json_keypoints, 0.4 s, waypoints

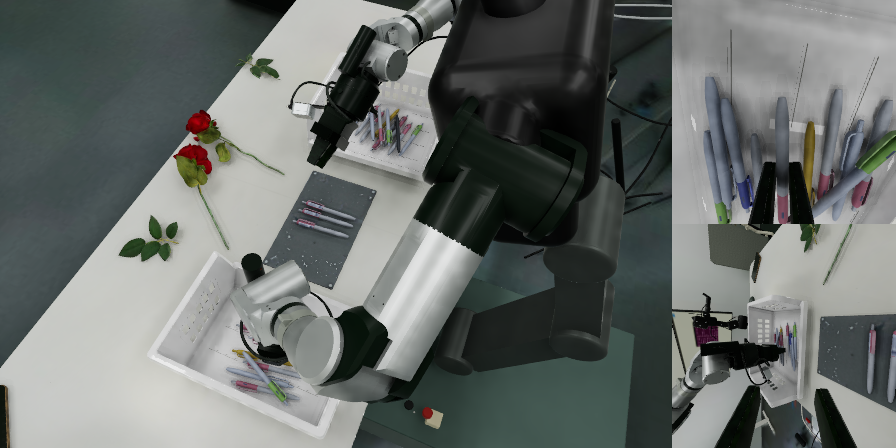R 304 -3 235, 23 78 -57, -2 -59 -81, 46. L 262 327 36, 0 0 -100, -11 99 0, 10. Camera 38 609 1007, 19 -52 -84, -94 -35 0
{"right": {"points": [276.3, -96.7, 303.6, 305.2, 16.7, 261.3, 303.6, -21.9, 207.9]}, "left": {"points": [262.1, 326.7, 155.6, 260.0, 341.9, 35.7, 263.3, 312.5, 35.6]}}

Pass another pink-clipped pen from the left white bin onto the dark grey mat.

{"right": {"points": [276.5, -96.8, 303.4, 305.2, 16.8, 261.5, 303.6, -21.8, 207.8]}, "left": {"points": [299.4, 240.5, 187.5, 297.3, 210.8, 70.8, 299.5, 192.0, 77.3]}}
